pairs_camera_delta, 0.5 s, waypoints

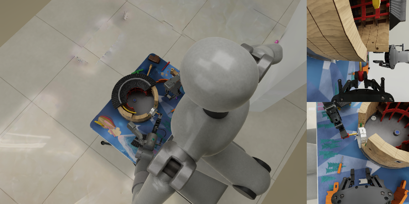R 89 -33 1423, -44 68 59, -73 -65 20, 26. L 37 79 1409, 30 -73 62, 21 -58 -79, 12. Camera 1431, 0 -30 -95

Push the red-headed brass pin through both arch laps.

R: position x=+1 y=+0 z=+0 grip=+1 | L: position x=-4 y=-1 z=+0 rotation rx=+0.1 ry=-0.3 rz=-0.4 grip=-12
